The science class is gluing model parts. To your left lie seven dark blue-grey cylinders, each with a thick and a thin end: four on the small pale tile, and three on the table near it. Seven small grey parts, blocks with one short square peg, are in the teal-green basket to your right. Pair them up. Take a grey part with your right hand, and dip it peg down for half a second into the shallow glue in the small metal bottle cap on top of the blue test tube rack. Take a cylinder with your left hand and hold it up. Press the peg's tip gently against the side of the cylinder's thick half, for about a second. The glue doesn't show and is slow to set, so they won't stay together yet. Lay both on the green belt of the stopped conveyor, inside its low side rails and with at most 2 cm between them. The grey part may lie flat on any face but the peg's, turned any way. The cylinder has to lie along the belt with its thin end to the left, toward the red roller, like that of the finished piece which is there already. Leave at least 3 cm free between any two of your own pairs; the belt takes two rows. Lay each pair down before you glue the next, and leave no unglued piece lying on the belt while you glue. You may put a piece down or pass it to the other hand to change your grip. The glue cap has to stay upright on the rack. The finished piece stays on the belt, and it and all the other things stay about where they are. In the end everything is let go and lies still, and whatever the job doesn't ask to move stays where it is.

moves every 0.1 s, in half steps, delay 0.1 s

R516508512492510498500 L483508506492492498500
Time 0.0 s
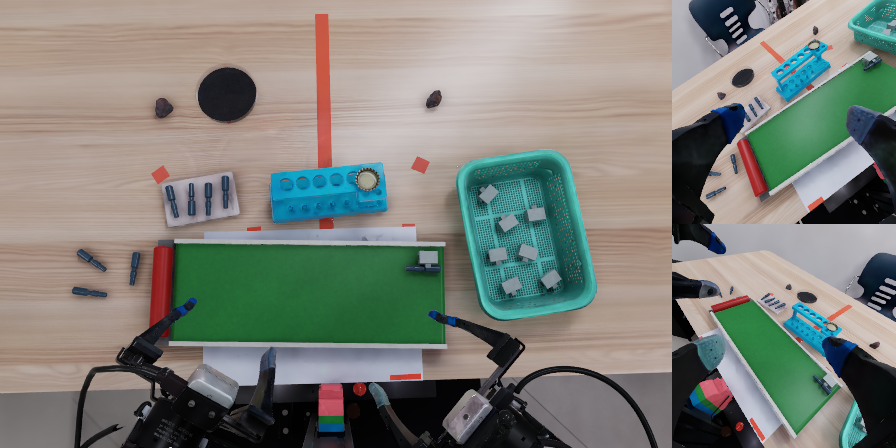C581 R517663245427523565564487576092e571618173 L473666251539541582581526448092e437620165

R532518524482518494500 L465516512485484498500
R540520531478524494500 L456518516481480501500
R538518530478526494500 L457514519484480500500
R537518529478526494500 L456514520485480498500
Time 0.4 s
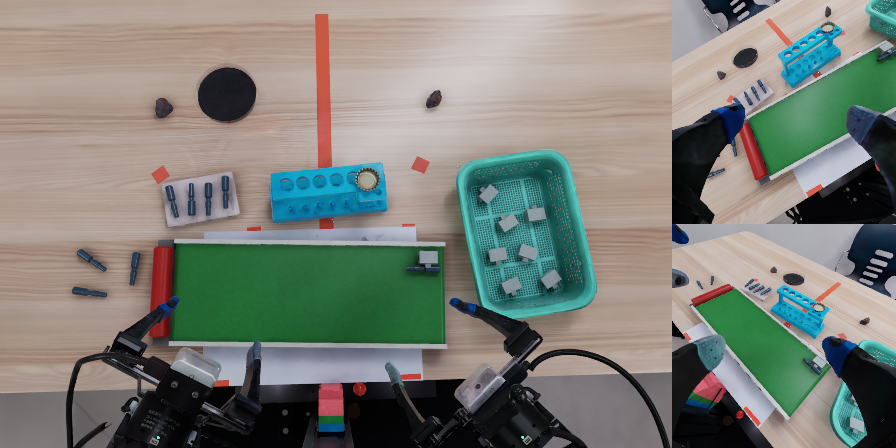C581 R524667250438534571573493568092e570619172 L467669253532550581587519454092e438621165

R538516530478526494500 L454516519483480497500
R539516532479526492500 L454516519482480499500
R539516532479528492500 L455516518484480500500
R539514532479528492500 L457514519484480500500
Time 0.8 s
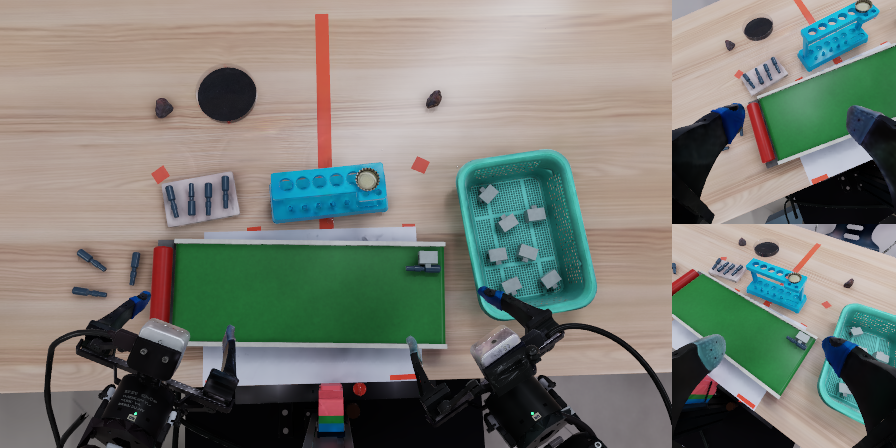C581 R532671255453550573585501553092e567621172 L459673256523560577593512464092e438624167

R539514532479528492500 L454516519482478499500
R540514535479528492500 L451516520482478499500
R540514535480526495500 L450518517482478499500
R540514535481526493500 L450518517482480499500
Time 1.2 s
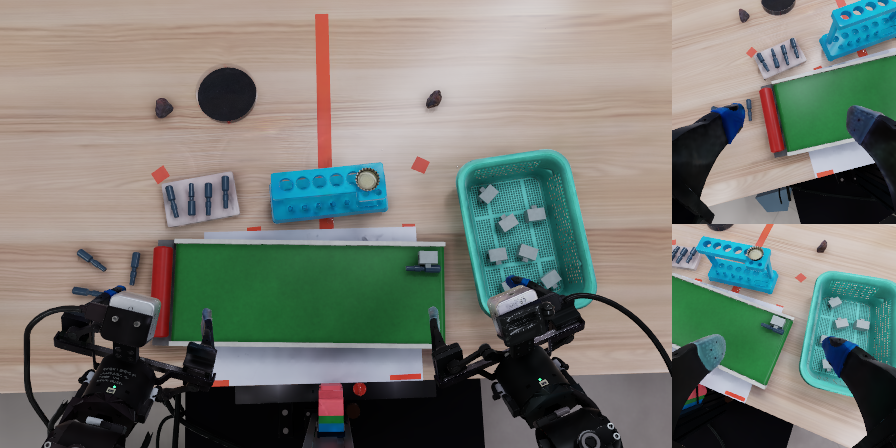C581 R540675261471564571594504535092e565627174 L451676258514569571597505476092e438628170

R541516533479528492500 L450518517482480499500
R522508522489516496500 L467510513490486501500
R517508519489514498500 L472510512492488502500
R523514516486516496500 L469512510488486500500
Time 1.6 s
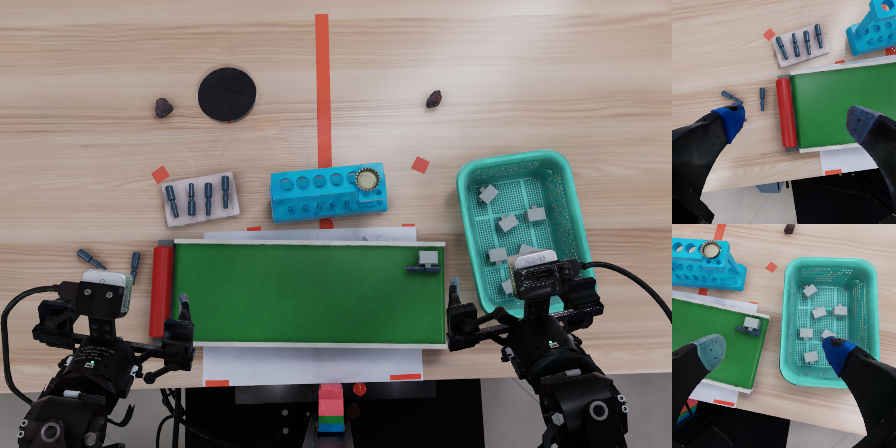C581 R547678266485573566598502520092e565633180 L444679261508576565599502486092e436632175

R525512521487518495500 L467512513488486500500
R512508512492510498500 L476506509495490501500
R508506510494508499500 L483506506495492501500
R513508510492508498500 L481508505493492500500
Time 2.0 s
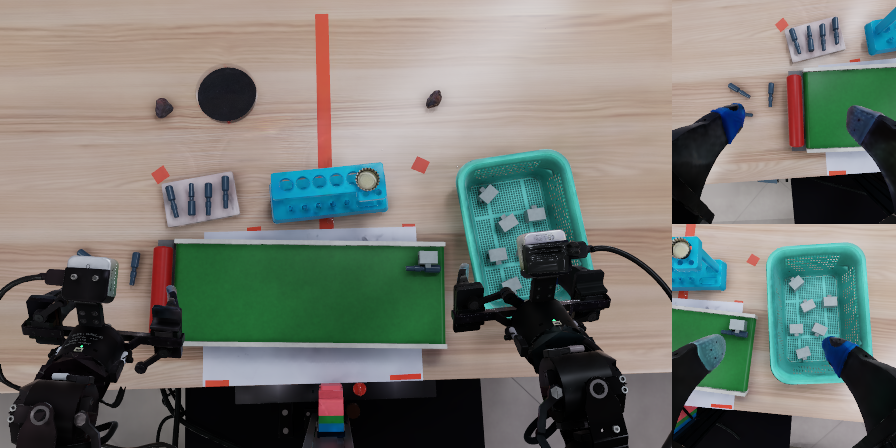C581 R550680269492579561599502510092e564637185 L440681262504580560600501492092e436635178

R512508512494508499500 L480506507494492499500
R513508510494508499500 L480506507496492500500
R512508507492508498500 L480506507495492501500
R511506509492508498500 L481506505493492500500
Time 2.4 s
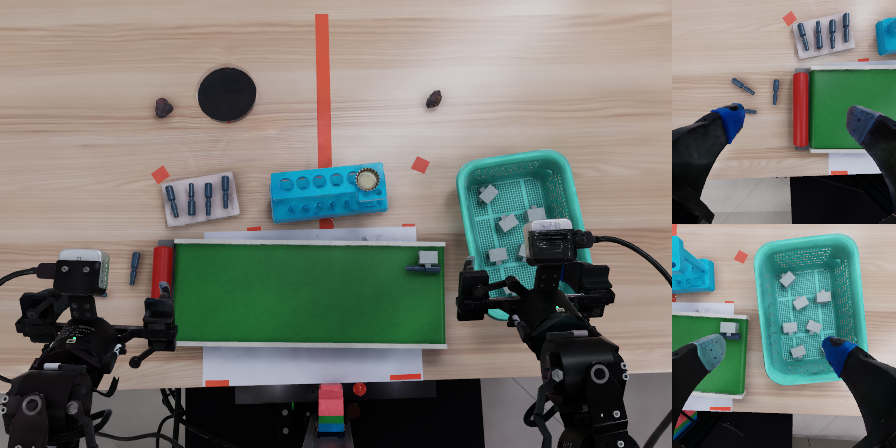C581 R553681271496582558600501504092e564639188 L437682263502582557600500496092e435636180

R509506508495506497500 L485504505496494500500
R506504506 L488502505
L492502502
L493502500
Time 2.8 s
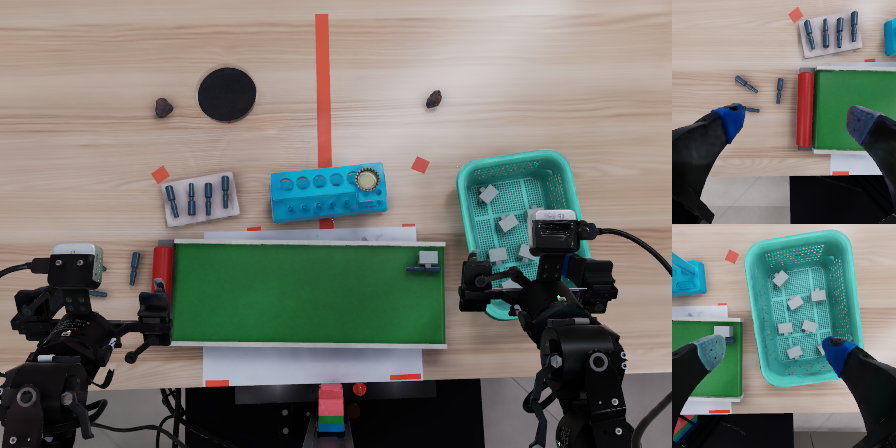C581 R554682272499583555600500501092e564641190 L436683263501583555600500498092e434637181

L495502501
L493502500
L495500501
hold
hold
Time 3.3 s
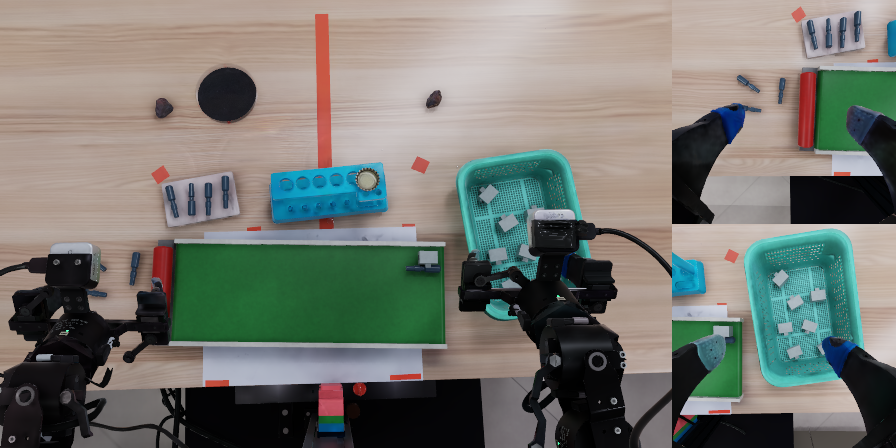C581 R554682272499583555600500501092e564641191 L435683264501584555600500499092e434637182

hold
R501496514 L491510504497486498500
R502494529 L481518509495474497500
R502500540492488498492 L480522514493468496489
R502512540483474493492 L482526510491468495489
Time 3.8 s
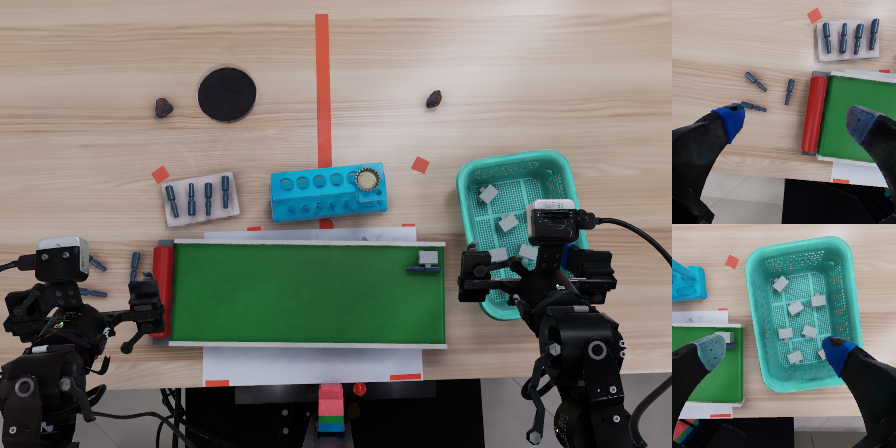C581 R554682275499584554600500502091e564642195 L432685265494585553599499512089e435639184

R502516543481468489484 L484526511493468496481
R502520540478468490488 L482526510493466496486
R501522538478468490483 L486526512492466493480
R504524537478468490489 L484526511492466493486
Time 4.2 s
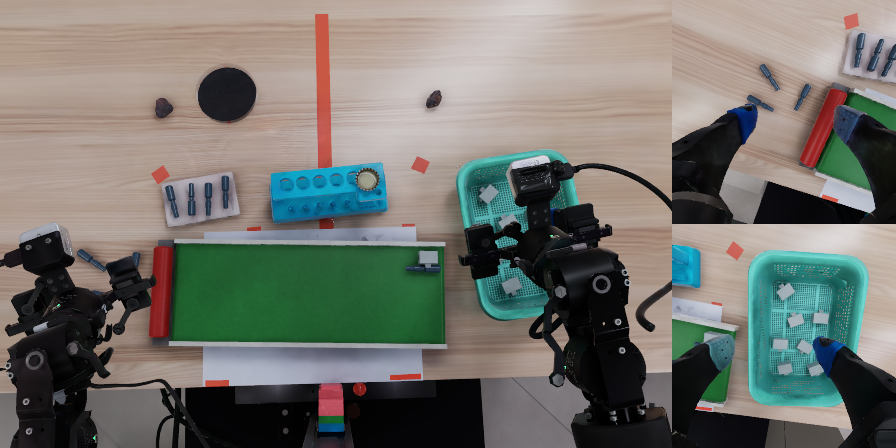C581 R554685283494591541597495523072e568643209 L427689267484588546593498536066e439644190

R503528534477468491484 L484526511491468495480
R505528535478470490489 L484528511491468495486
R503530530478470490479 L486528512493468496474
R499532530479468492484e493482570 L487528511493466496481
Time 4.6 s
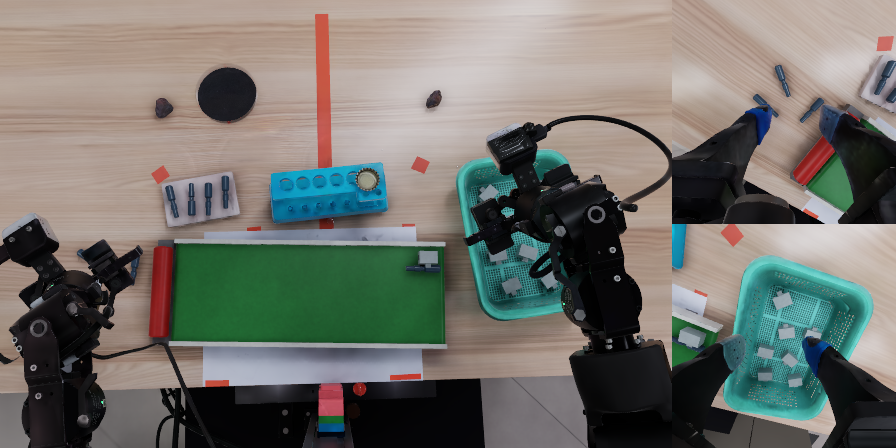C581 R555691290494597525589494545052e568642224 L422694269477590536582498558039e442647197

R499536525477468491491e490478568 L487528511492466493490e538520546
R501536522479470492500 L487528511492470493500e542518548
R499524513487482495500 L493518508496480495500
R499522506489486496500 L495516504497482498500
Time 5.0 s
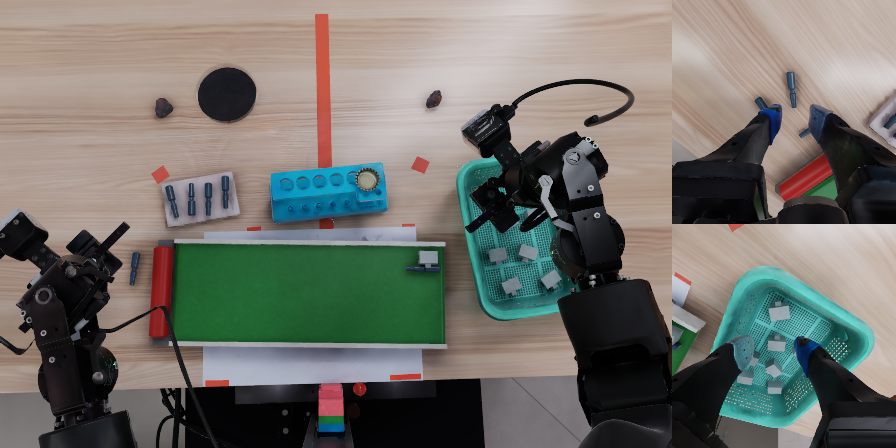C581 R555697294497599510577497564040e565638236 L418699271473593526567499574024e447651206

R500522504489482496500 L496518502497482498500
R495522504488482497500e490480536 L498518503495482497500e533506531
R496518502490488497500e495480532 L496514502497486498500e536506530
R502516501495492497500 L504514505500494496500
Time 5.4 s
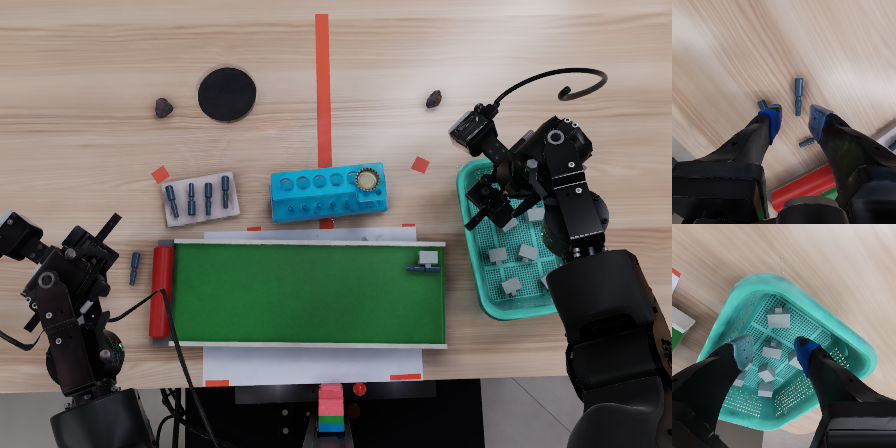C581 R554701295499600502570499572040e563636242 L416702271470593520557501582024e450651210

R500516500 L502516501
R496516500 L503516499
R496514500 L504518500
R496510500 L506514501e518502508
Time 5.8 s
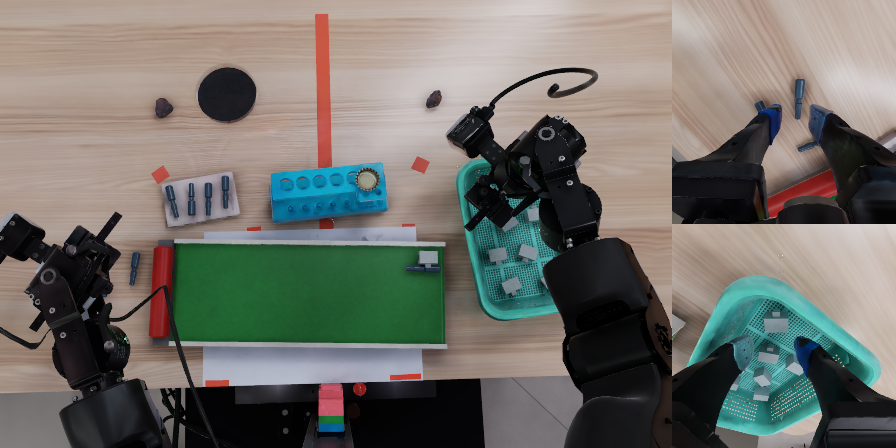C581 R555704295500600500569500573040e562635245 L416705271470594519556501583024e453652212

R496506500 L504506500e517502507
R496502500e504494505 L505502503
R496500500e505494503
hold
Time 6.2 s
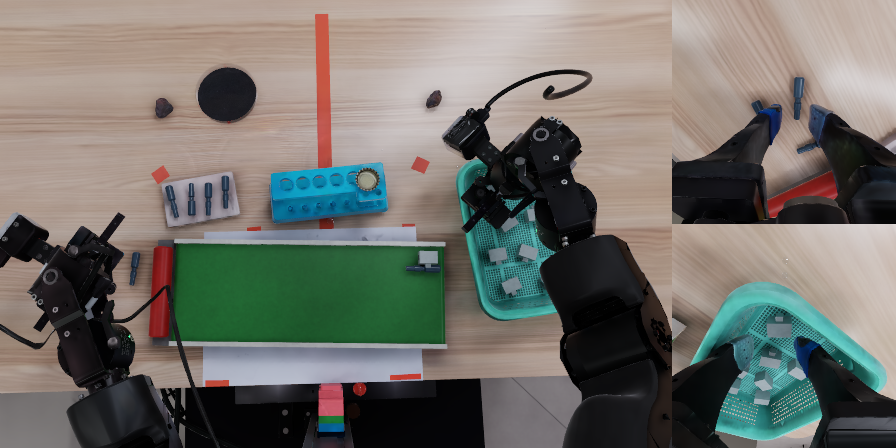C581 R554706295500600500568501574040e561635245 L417706271471594519555500583024e455652213

hold
hold
hold
hold
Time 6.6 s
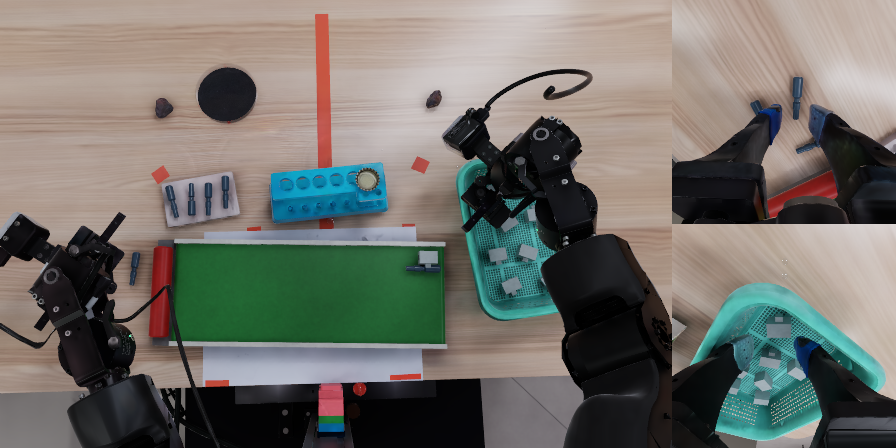C581 R554705295500600500568500574040e561634245 L417706272471594519556500583024e455652213

hold
hold
hold
R500502504 L504504500
R499504509 L508510502
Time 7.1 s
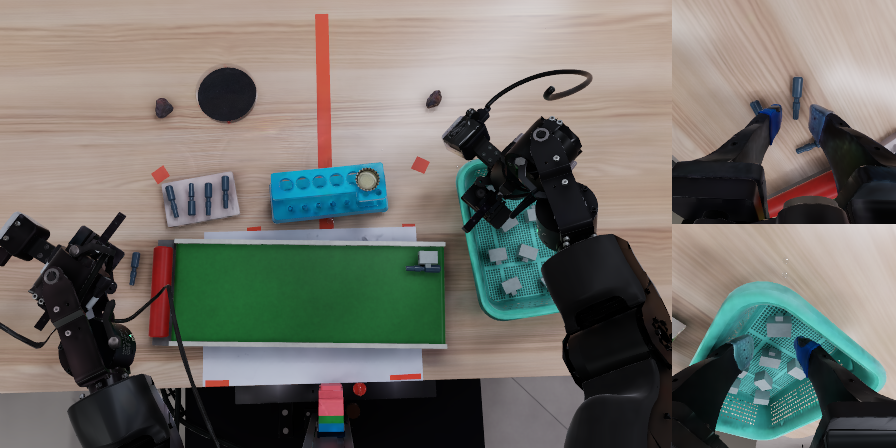C581 R554706295500600500568500574040e561634245 L417706272471594519556500583024e455652213

R500504507 L509512501
R494502506 L504512500
R496508502 L502516501
R497514501 L502518501
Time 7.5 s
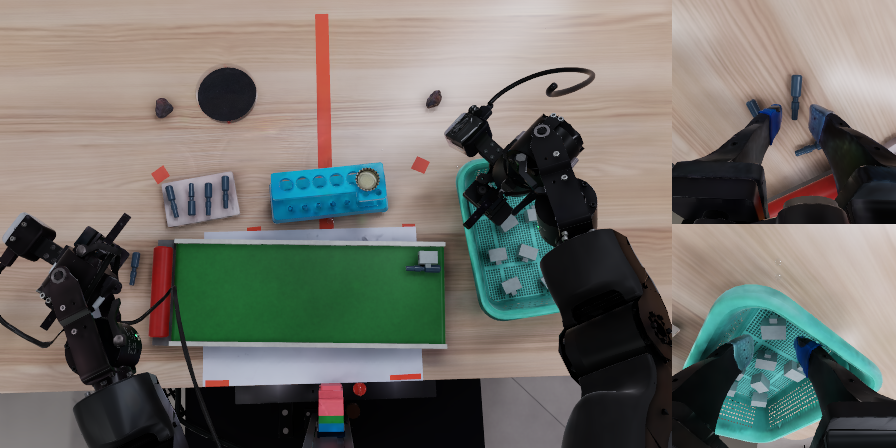C581 R555706296500600500568500573040e560634247 L418708272470594519556501583024e456652214

R497518498 L503518499
R497516498 L503518499
R497514501499500502495e492490514 L503514499501500498491
R497512501499500502495e492490514 L503512499499500497491
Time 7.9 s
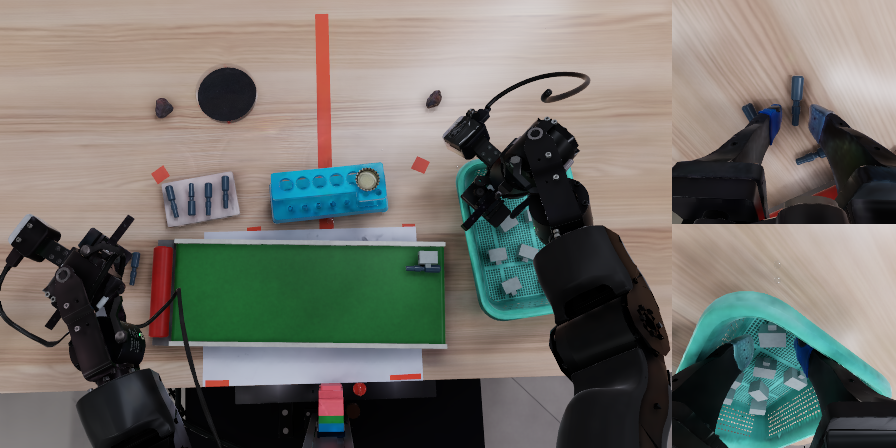C581 R555709296499600500568500573039e559634248 L418712272470594519556501583022e456652215

R502508501499500497492 L500508500498498499479
R497506501501500498494 L500504500500498500484
R496504502500500500480 L500502500500500500494
R497504501500500500482 L499502497500500500494
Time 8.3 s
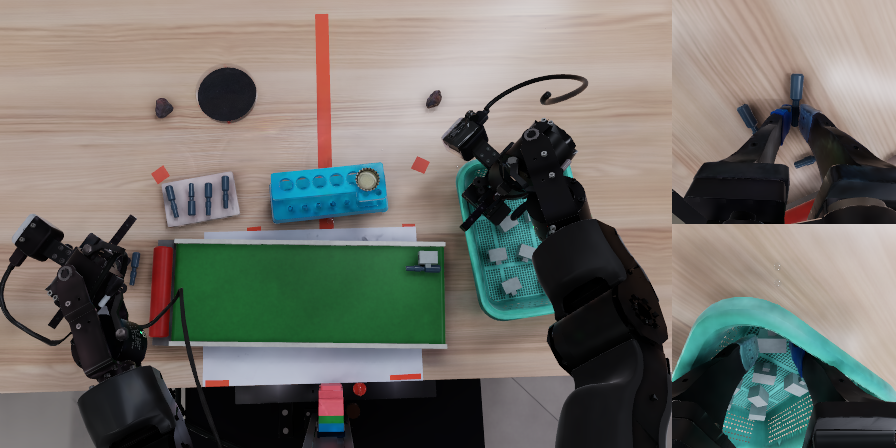C581 R555711296499600500569500573027e558633249 L418713272471594519556500583007e456652215

R497502501498498499490 L501484498500500500494
R498502499498498499491 L501468498
R497484498500500500490 L508450502508510502494
R497468498 L520444502516522505494
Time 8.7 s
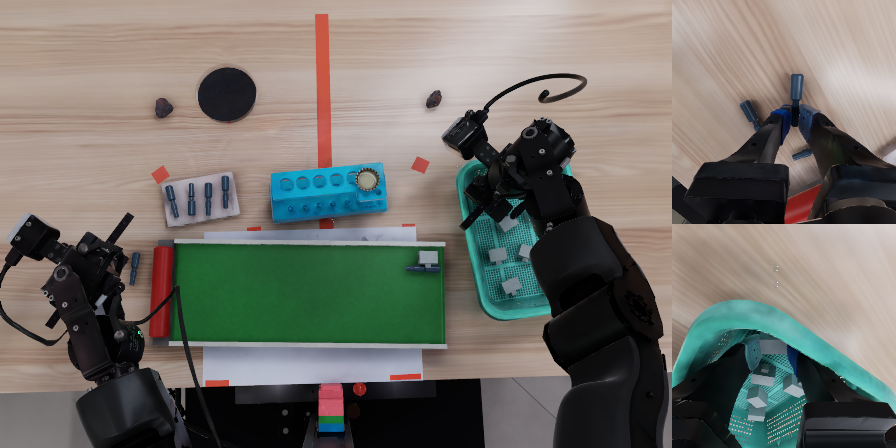C581 R554711296500600500568500573023e558632249 L419709272472594520556499583007e456652214

R500444500506490501490 L525456501519526507494
R504432498512482500490e573478471 L528472500519526504494
R502440497512482500490e563472476 L523482500515522502494
R510442487511476497490 L516484500514522504494e483494458
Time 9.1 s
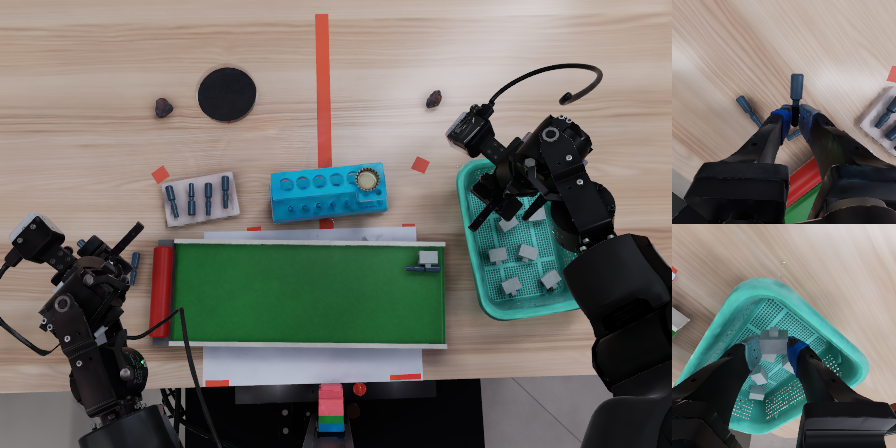C581 R555700296499600504564498577023e568630244 L422701273473590536569492572007e457652205

R514434485515474497490 L518486501516524505494e477492456
R517438480514476496490 L513488498513522505494
R521448468511476497490 L517490498514522504494
R526450460511474497490 L518486501516524505494
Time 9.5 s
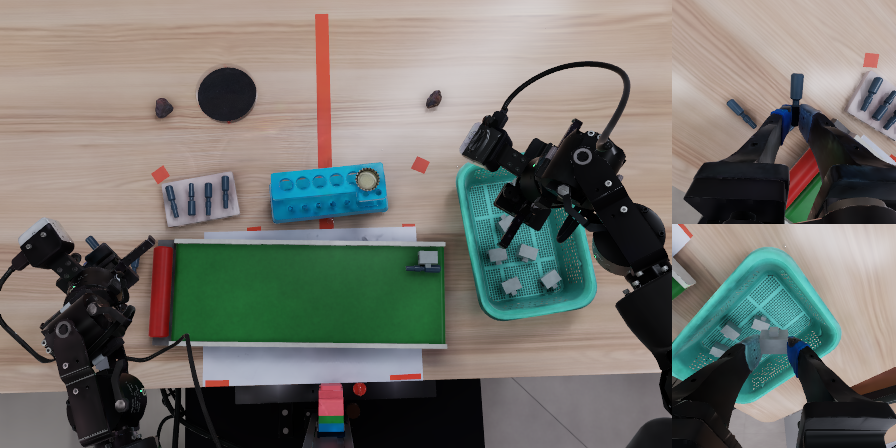C581 R558688293500599514550488586023e579624237 L426699274478585549579486560007e455651198

R532456458509476496490 L515490497514522504494e477488463
R532468454509474496490 L516490500516522505494e474486466
R536476447509472496490e540440447 L517490498515526506494
R541482445506476494490e534438450 L520492498512524503494
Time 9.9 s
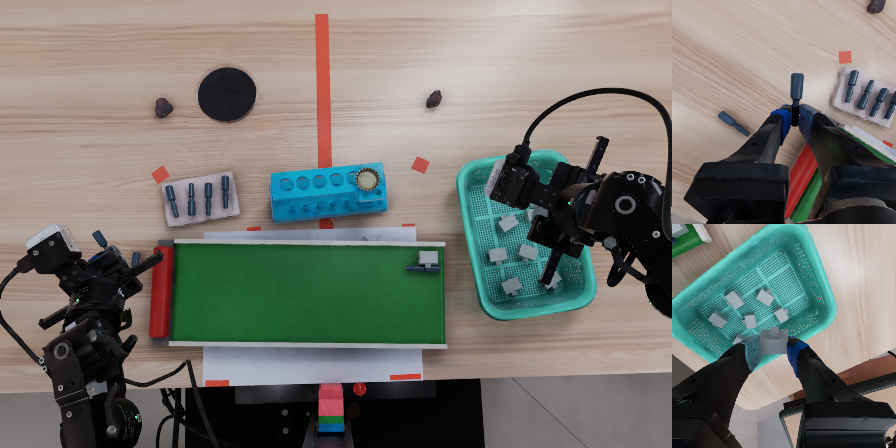C581 R564681284499598521535481592023e588616227 L429697274484577561587482546007e452649192

R540492444504474493490 L519490499514522504494
R540498444504472493490 L519488499517524503494
R544506438498476492490 L520490498515522502494
R543514439497476494490 L518492497514522504494
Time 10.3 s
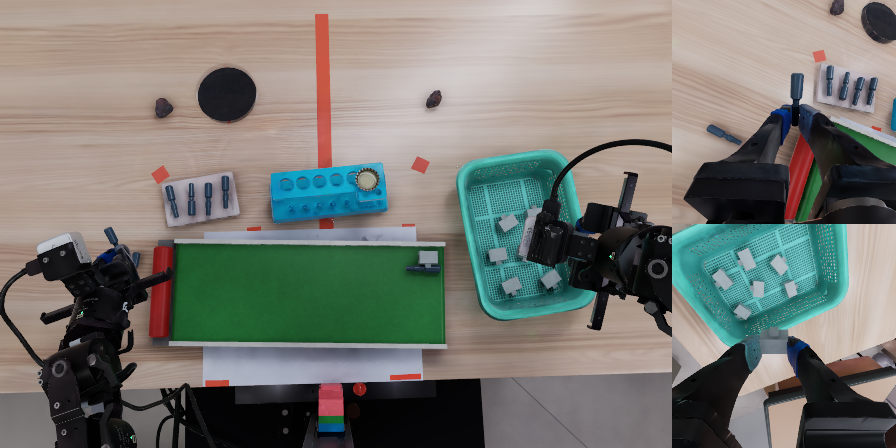C581 R573679274499597526517475595023e593605218 L432694275492569572594480529007e450647188

R542520441497474494490 L520494498514524504494
R542522441495476492490 L519496495512522503494
R539528446492476493490 L519496495512522503494
R541536445492476493490 L521496496512524503494
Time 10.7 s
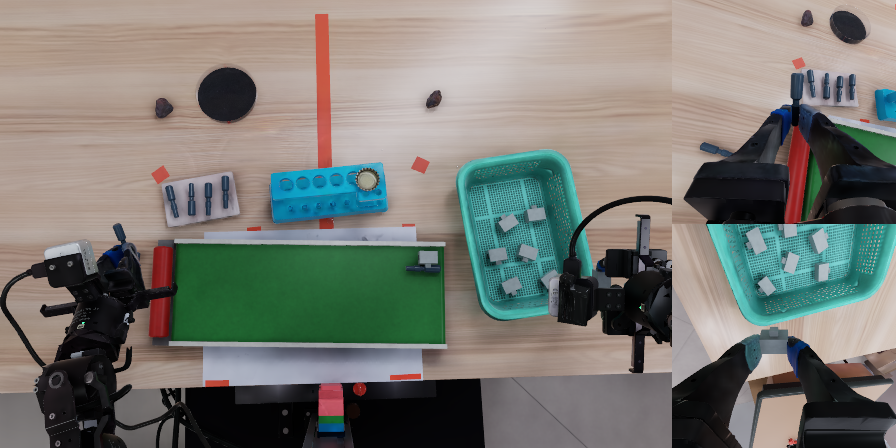C581 R580682263498597524497476597023e594597213 L435691276502560580597480512007e448645186

R544536449492478493490 L519498495511522504494
R542542453488478493490 L519498495511522504494
R539550458488478493490 L522498494512524503494
R532552461490478494490 L519498495512522503494
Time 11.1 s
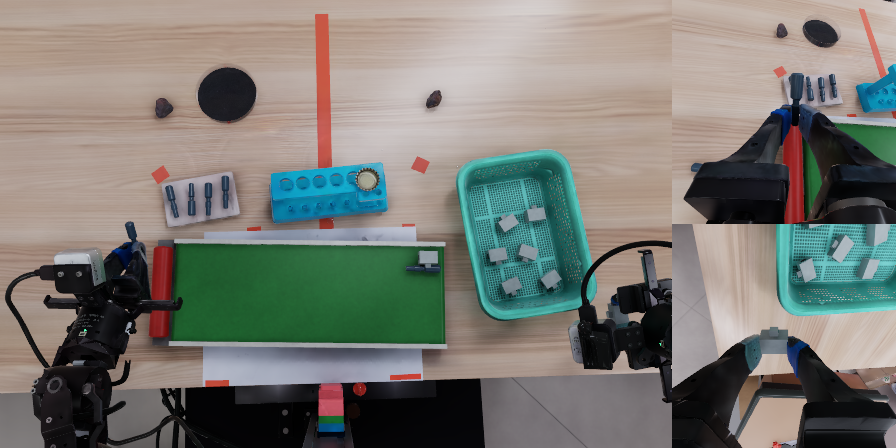C581 R588690254499598518479482596023e594597212 L439689276513551585598482495007e445644185

R524558463488478497490 L519500495512522503494
R522560471488480497490 L519500495511522504494
R518554478489482496490 L516500496510518503494
R515540483492488498490 L514500496508514502494e470488503
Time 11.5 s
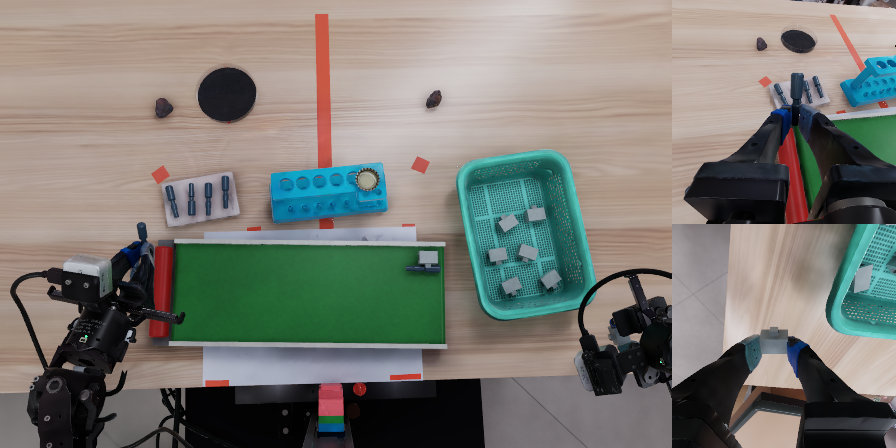C581 R592700248499599510464490593023e594603215 L442688276524543587597486480007e442643185

R508534491494490499490e493536496 L512500495506514501494e466486503
R507530492492488498490e493536496 L509500496505512503494
R502526497493492500490 L509502496504510500494
R505522496494494499490 L512502495504510500494
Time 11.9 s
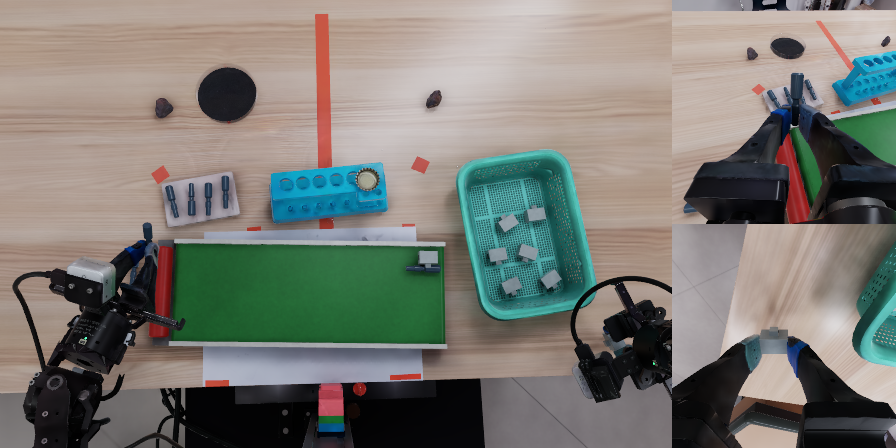C581 R593707246499600506456495590023e593609215 L444687276531539587595488472007e437641186

R505520499497494498490 L508500498503508502494
R503516499497494498490 L509498501503508502494e475490506
R503516499496494500490 L509498501504508500494e472488509
R501516503497494501490 L505500499503508502494
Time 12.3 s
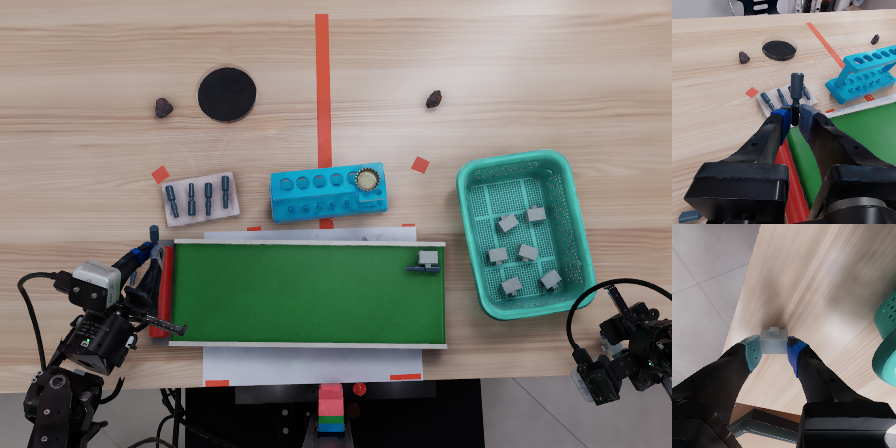C581 R594710245499600502452498588023e592613216 L445687275535536586594490466007e435640186

R502512501 L505502499
R502506501
R501504503 L504500500
hold
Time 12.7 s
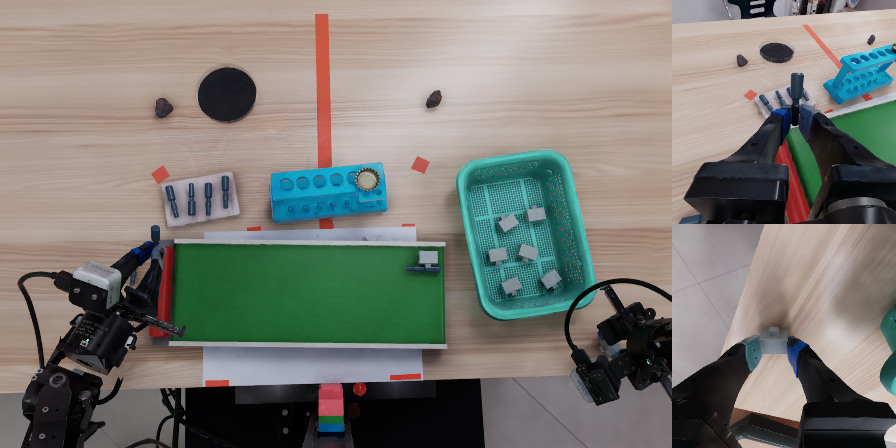C581 R594712245499600501450499587023e591614216 L446687275537535586593491464007e433640187

hold
hold
hold
hold
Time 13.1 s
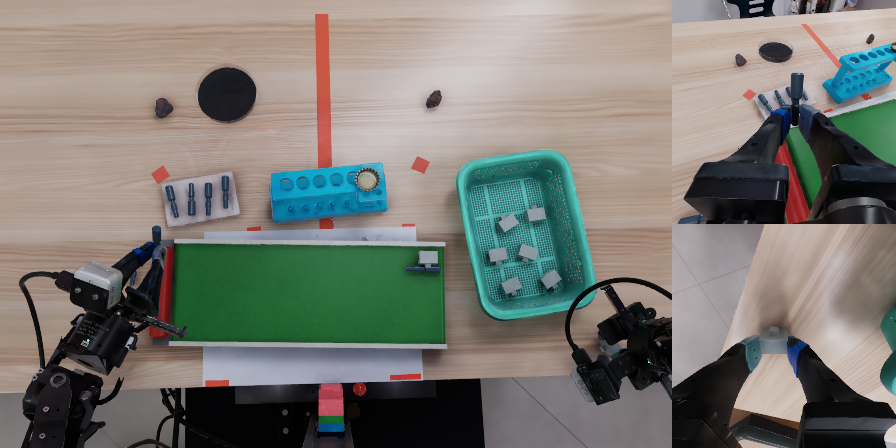C581 R594712245499600500450499587023e591615217 L446687275537535586593491464007e433640187

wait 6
R499502502498498499518
R499502502498498499518
R500500500500500500514
R503496499
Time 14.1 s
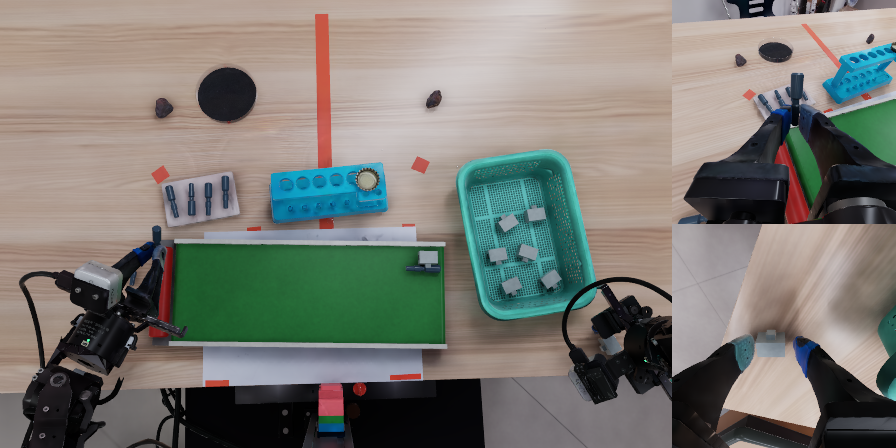C581 R593712245499600500449499586039e591614217 L446687275537535586593491464007e433640187

R506464501
R509432505
R511446504498544499500
R501480505500590500500
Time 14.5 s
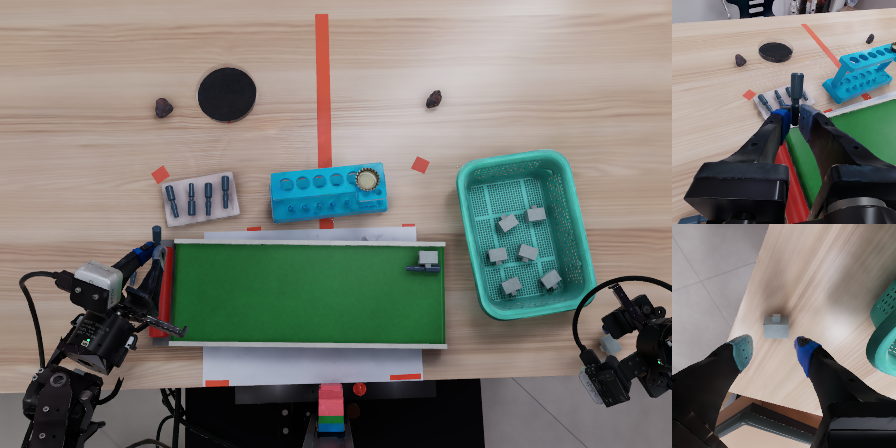C581 R595705245500600500455500589040e593610216 L446687275537535586593491464007e433640187

R495498501499604502500
R497500494497604501500
R499498497500604500500
R497500498499604502500
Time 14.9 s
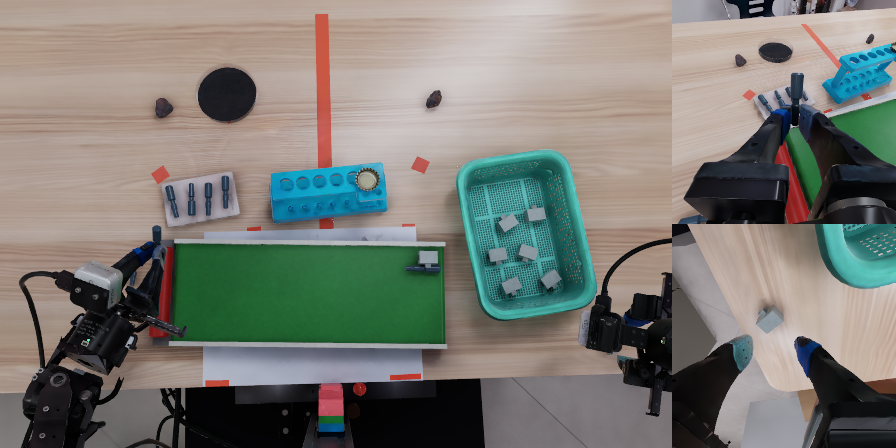C581 R596704246500600500528500596040e593609214 L446687275537535586593491464007e433640187

R497500501499604502500
R497500501502606501500
R500498500500606500500
R501498498500604500500
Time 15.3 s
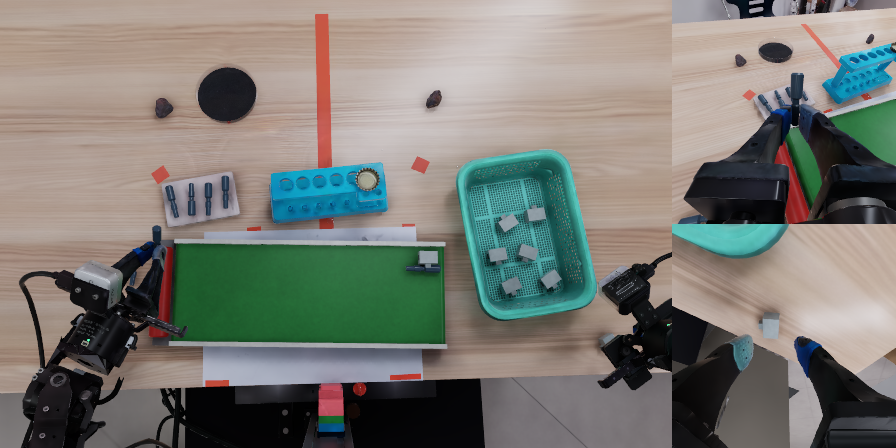C581 R595704245499600500588500548040e593609213 L446687275537535586593491464007e433640187

R500498504500604500500
R499500502500604500500e495520474
R498500503502606501500e481554442
R500498500502610501500
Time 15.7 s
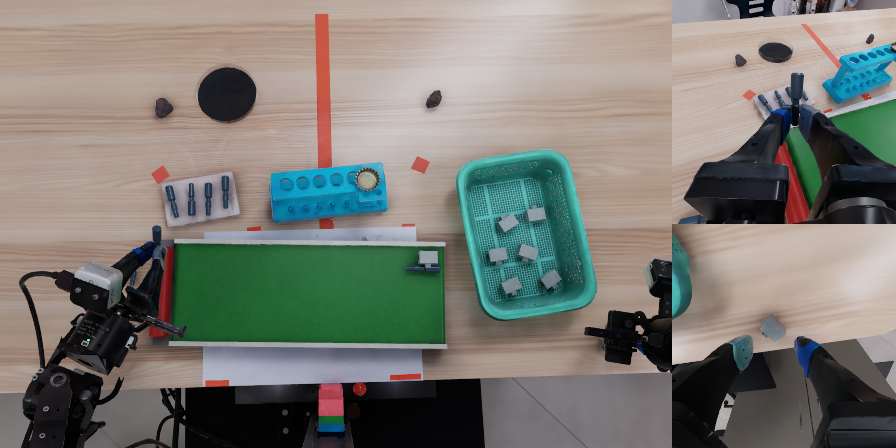C581 R595704246500600500597500477040e592612210 L446687275537535586593491464007e433640187

R501498498502624501500
R503498499502626501500
R499504502503570502500
R500510504504520500500
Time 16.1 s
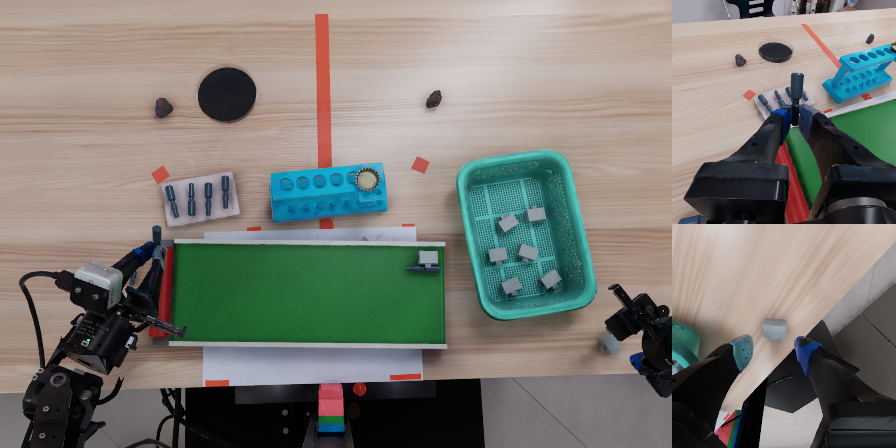C581 R595704245499600499554500416040e585625201 L446687275537535586593491464007e433640187

R504512505e480528498
R503512506e476530497
R501504510
R504498509
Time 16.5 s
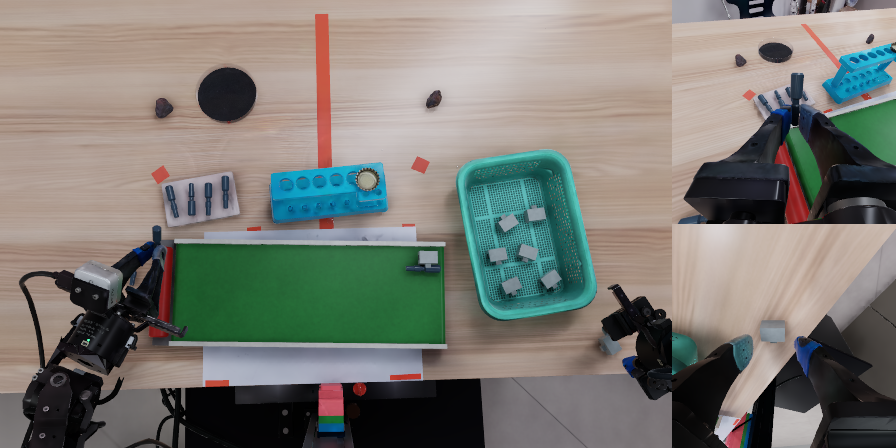C581 R594707244499600499550500413040e582629199 L446687275537535586593491464007e433640187

R507496509
R505498508
R505498508
R505496508
R504498505
